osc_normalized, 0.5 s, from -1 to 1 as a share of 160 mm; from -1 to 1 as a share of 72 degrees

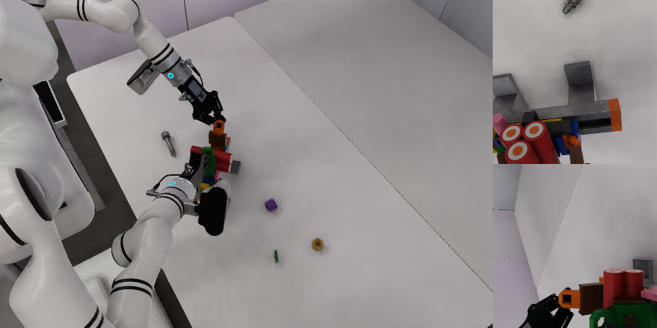R 312 -16 159, 61 61 -50, -36 -35 -87, 10. L 407 85 137, 36 -52 -77, 82 58 -1, 11. Camera 115 -540 935, 29 50 -82, 86 -51 0

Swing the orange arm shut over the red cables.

[0.001, 0.008, 0.002, 0.000, -0.001, 0.000, 0.71, -0.116, -0.116, 0.106, 0.001, 0.000, -0.001, 0.70]
